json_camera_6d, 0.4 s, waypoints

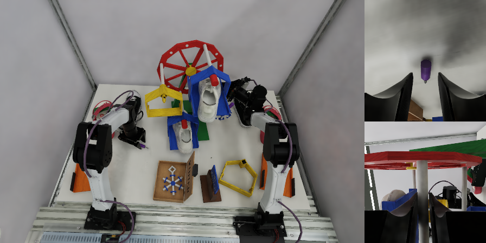R 169 -170 945, -76 -60 24, -21 58 79, 14. L -209 112 1015, -3 58 81, 37 -75 55, 35. Camera 931, 3 -57 -82
{"right": {"position": [0.169, -0.170, 0.945], "rotation": [0.613, -0.549, 0.569, -0.207, 0.583, 0.786], "gripper": 0.014}, "left": {"position": [-0.209, 0.112, 1.015], "rotation": [-0.930, -0.316, 0.189, 0.367, -0.751, 0.549], "gripper": 0.035}}

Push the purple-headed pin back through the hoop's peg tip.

{"right": {"position": [0.167, -0.167, 0.946], "rotation": [0.599, -0.560, 0.573, -0.202, 0.586, 0.785], "gripper": 0.000}, "left": {"position": [-0.206, 0.120, 1.019], "rotation": [-0.926, -0.319, 0.201, 0.376, -0.747, 0.549], "gripper": 0.035}}
